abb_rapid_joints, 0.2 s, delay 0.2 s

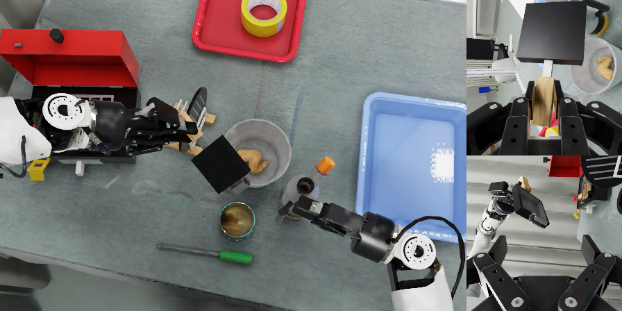R joints -9 -28 19 -91 -32 -7 62, 349 -109 240, 20 98 1, 10 -1 -99, 87. L joints -96 50 -119 -104 -91 -3 15, 417 92 298, 28 -82 -50, -34 40 -85, 23. Camera 156 -42 1052, 30 6 -95, 21 -98 0
T_ROB_R: MoveAbsJ [-8.8,-28.0,18.9,-90.9,-31.9,-7.3,61.5], vmax, fine, tool0;
T_ROB_R: g_MoveTo 87.3;
T_ROB_L: MoveAbsJ [-95.6,50.1,-119.5,-104.4,-91.0,-2.7,14.8], vmax, fine, tool0;
T_ROB_L: g_MoveTo 22.5;

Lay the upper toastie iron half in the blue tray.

T_ROB_R: MoveAbsJ [-10.0,-18.0,21.5,-79.9,-45.2,-7.8,70.3], vmax, fine, tool0;
T_ROB_R: g_MoveTo 88.2;
T_ROB_L: MoveAbsJ [-82.8,41.0,-116.0,-86.3,-94.5,16.7,38.7], vmax, fine, tool0;
T_ROB_L: g_MoveTo 0.0;
